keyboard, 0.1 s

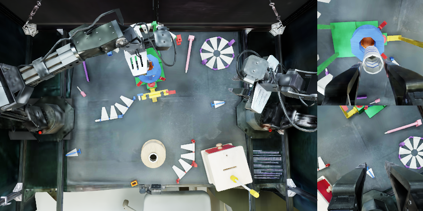R 245 556 117, -48 85 21, 39 -1 92, 30. L -42 624 215, 24 97 5, 20 0 -98, 36. Camera 857, 2 100 9, 100 -2 0

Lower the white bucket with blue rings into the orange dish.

L> d2 f2 w1 x36
